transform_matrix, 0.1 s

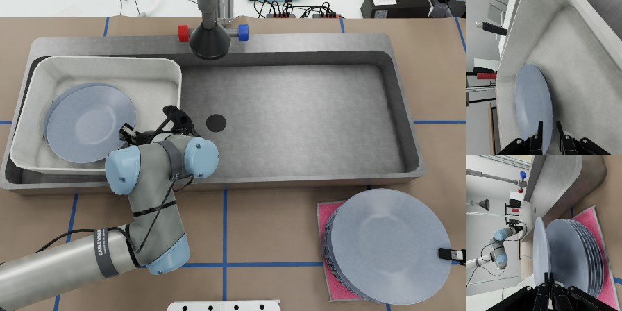R 215 -475 134, 20 91 -37, -8 -36 -93, 4. L 513 243 75, 40 68 -62, -31 -53 -79, 24. Camera 193 -13 801, 35 -2 -94, -2 -100 2
right matrix: 0.976 -0.080 0.202 0.215 -0.218 -0.363 0.906 -0.475 0.001 -0.928 -0.372 0.134; gripper: 0.004
left matrix: 0.861 -0.312 0.402 0.513 -0.509 -0.533 0.676 0.243 0.003 -0.786 -0.618 0.075; gripper: 0.024

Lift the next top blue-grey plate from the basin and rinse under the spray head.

right matrix: 0.977 -0.080 0.200 0.214 -0.215 -0.363 0.907 -0.474 0.000 -0.928 -0.371 0.103; gripper: 0.001
left matrix: 0.861 -0.313 0.400 0.521 -0.508 -0.531 0.678 0.261 0.001 -0.788 -0.616 0.056
